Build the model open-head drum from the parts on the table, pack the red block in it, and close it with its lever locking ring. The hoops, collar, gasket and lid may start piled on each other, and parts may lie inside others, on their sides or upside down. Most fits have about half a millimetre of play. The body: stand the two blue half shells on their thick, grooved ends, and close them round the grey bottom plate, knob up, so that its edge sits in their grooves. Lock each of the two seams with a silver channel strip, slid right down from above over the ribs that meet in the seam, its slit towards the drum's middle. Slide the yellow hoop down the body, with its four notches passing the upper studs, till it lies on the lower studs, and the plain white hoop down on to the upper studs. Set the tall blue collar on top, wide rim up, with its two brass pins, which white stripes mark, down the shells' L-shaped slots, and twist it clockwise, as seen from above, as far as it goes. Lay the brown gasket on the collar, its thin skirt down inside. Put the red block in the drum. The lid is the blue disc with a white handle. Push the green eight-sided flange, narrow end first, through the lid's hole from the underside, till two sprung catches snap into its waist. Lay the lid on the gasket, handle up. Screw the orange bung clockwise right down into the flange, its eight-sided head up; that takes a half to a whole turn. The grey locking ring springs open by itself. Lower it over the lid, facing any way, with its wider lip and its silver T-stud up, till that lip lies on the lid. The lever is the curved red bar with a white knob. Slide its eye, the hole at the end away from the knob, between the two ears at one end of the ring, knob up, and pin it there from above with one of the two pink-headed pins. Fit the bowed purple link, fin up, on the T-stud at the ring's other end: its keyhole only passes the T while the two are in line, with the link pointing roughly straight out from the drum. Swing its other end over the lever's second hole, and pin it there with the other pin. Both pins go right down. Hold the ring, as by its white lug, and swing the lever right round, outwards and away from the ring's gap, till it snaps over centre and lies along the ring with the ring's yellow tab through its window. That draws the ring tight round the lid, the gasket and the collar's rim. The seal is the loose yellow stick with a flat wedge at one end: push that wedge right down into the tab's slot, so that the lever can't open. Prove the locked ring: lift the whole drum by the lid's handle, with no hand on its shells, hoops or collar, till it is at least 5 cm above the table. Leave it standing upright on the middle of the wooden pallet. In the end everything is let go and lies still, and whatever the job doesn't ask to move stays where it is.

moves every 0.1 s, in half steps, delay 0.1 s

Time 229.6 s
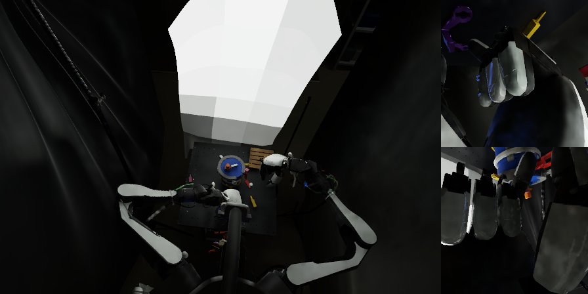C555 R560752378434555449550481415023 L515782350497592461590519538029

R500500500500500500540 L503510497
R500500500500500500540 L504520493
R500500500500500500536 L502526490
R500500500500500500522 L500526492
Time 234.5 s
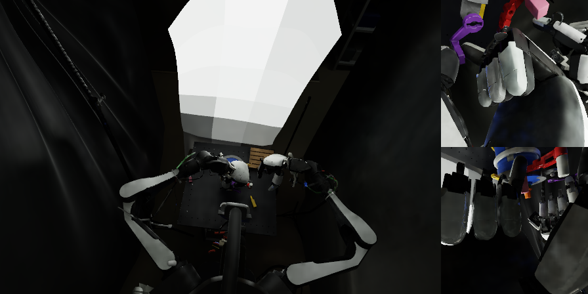C555 R560752378434555449550481415063 L521749369492593463594519528005

L506502497
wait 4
L497502500
L496506499
L499508499
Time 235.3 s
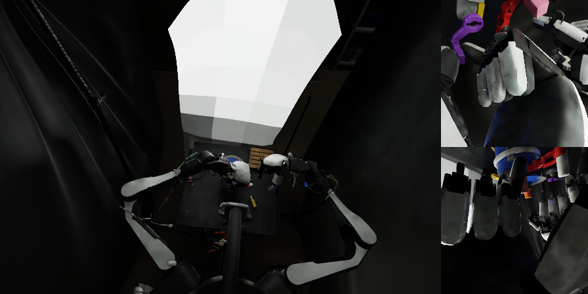C555 R560752378434555449550481415063 L521750369491593464594520527005

L500508497500496500500
L503508497500490500500
L503508500500488500500
L504508499500486500500
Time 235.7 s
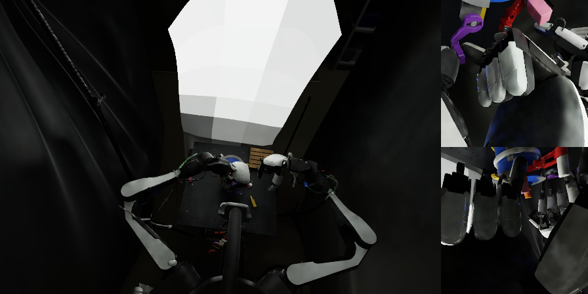C555 R560752378434555449550481415063 L521752369492592463593520532005

L506506497501482499500
L504504499503490500500
hold
hold
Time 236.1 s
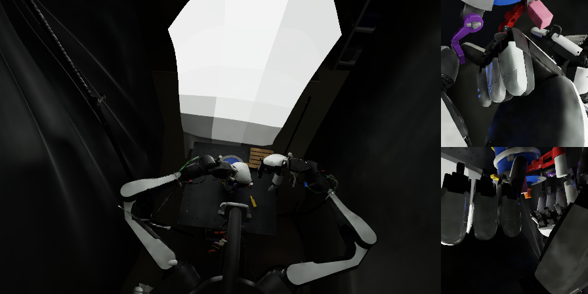C555 R560752378434555449550481415063 L523752369497593462590519540005

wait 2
L500504500
L500506500
L503506500501490499500
L507502499501480499500
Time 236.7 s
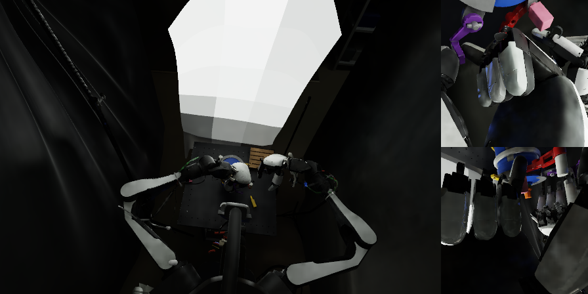C555 R560752378434555449550481415063 L523753369497592462589520541005

L507502499503480500500
L509502497503482500500
L507502496501480501500
L506502497503480503500
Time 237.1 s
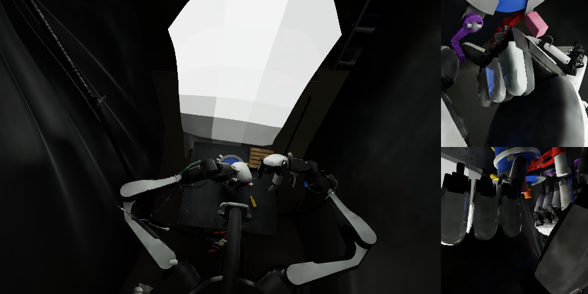C555 R560752378434555449550481415063 L524753369504593462581519555005

L506502497503480503500
L506502497501480501500
L507500499500478503500
L507500499500478503500
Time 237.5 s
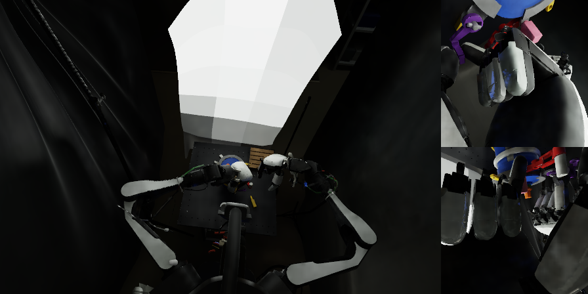C555 R560752378434555449550481415063 L526753369511593464571518568005

L507500499503476503500
L510498499501472501500
L510500499500470503500
L511502500501468504500
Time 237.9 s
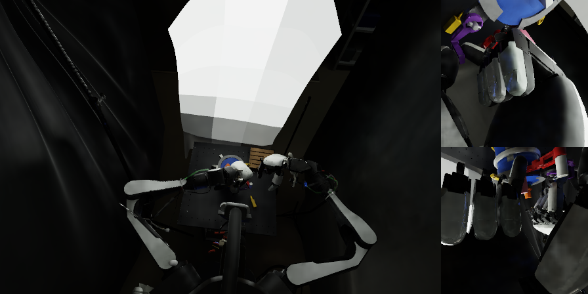C555 R560752378434555449550481415063 L527753370518592466556519581005

L511502500501466501500
L511502500500466500500
L508502503499466499500
L508500506499464499500
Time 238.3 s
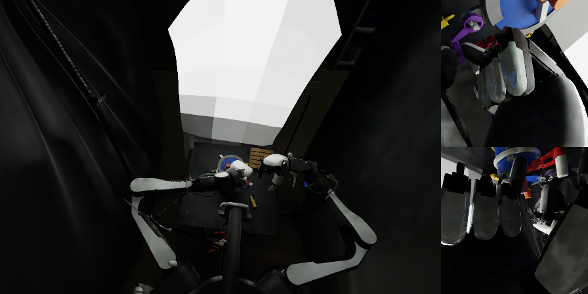C555 R560752378434555449550481415064 L529753371527592471534519592005

L507500507499464499500
L508502506500464500500
L511502506500464500500
L511502506500464503500
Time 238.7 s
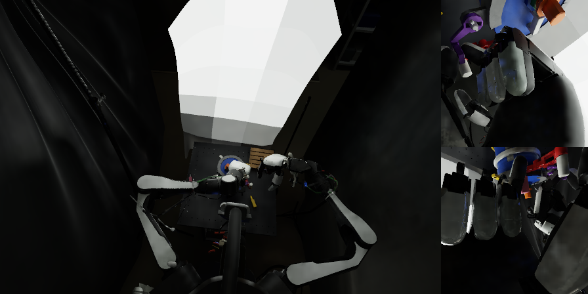C555 R560752378434555449550481415064 L531752372535591479511519598005

L510502507500464503500
L508502506500464503500
L508502506499464501500
L507502507499464501500
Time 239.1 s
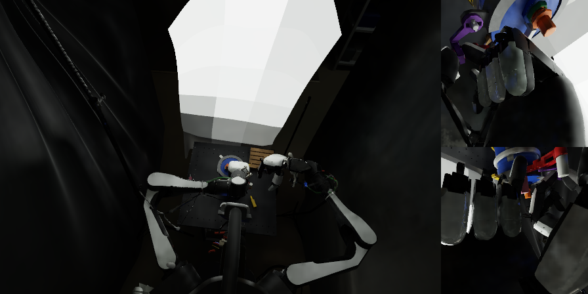C555 R560752378434555449550481415064 L532752374539591488485519597005

L506502503499478501500
L504502499499494501500
L503502497
hold
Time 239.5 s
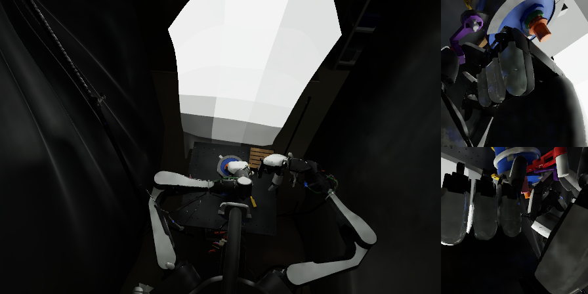C555 R560752378434555449550481415064 L533753375540591493473518595005

hold
L500500497500500500525
L500500497500500500525
L501500499500500500517
L500500500500500500511
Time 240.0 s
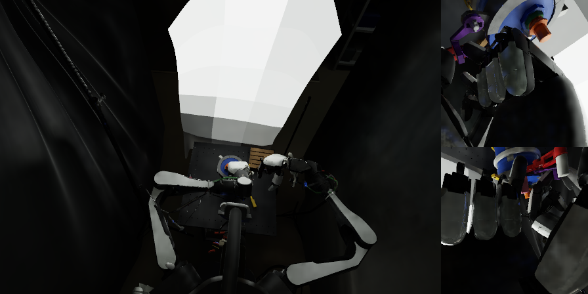C555 R560752378434555449550481415064 L533753375540591493473519595014

L500500500500500500508
L500500500500500500506
L500500500500500500505
L500500500500500500505
